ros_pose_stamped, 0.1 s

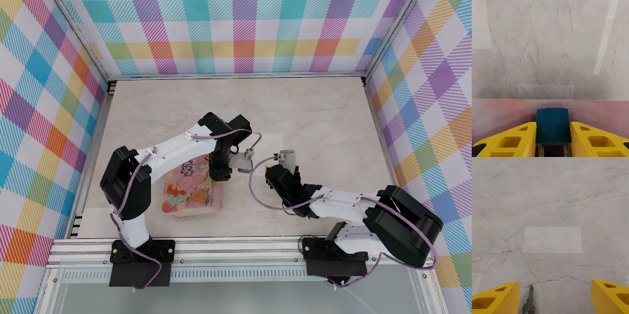R 263 -146 70, 80 5 -59, 4 -100 -3, 50. L 229 52 118, -2 1 -100, -100 -4 2, 24. Camera -121 -3 913, 45 1 -89, -1 -100 -1
right_pose: {position: {x: 0.2633, y: -0.1458, z: 0.0698}, orientation: {x: -0.893, y: -0.013, z: -0.450, w: 0.023}}
right_gripper: {position: 0.0498}
left_pose: {position: {x: 0.2286, y: 0.0516, z: 0.1181}, orientation: {x: 0.722, y: -0.692, z: -0.012, w: 0.003}}
left_gripper: {position: 0.0239}

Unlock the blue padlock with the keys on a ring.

right_pose: {position: {x: 0.2434, y: -0.1357, z: 0.0674}, orientation: {x: -0.901, y: 0.019, z: -0.434, w: -0.009}}
right_gripper: {position: 0.0494}
left_pose: {position: {x: 0.2306, y: 0.0583, z: 0.1454}, orientation: {x: 0.710, y: -0.700, z: 0.053, w: 0.054}}
left_gripper: {position: 0.0000}
